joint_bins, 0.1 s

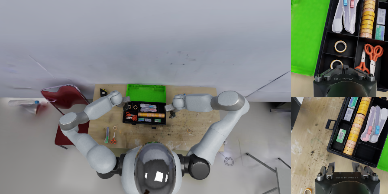R joints -134 -60 60 109 50 -21 -28, 362 -162 162, -4 13 -99, 96 29 0, 46. L joints 7 -38 60 -90 -22 38 45, 439 172 80, 3 -26 -97, -99 -13 0, 4. Camera 34 32 1465, 35 0 -94, 1 -100 0

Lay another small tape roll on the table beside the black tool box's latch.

122 119 137 117 138 125 127 118 125 130 128 125 128 130 130 0
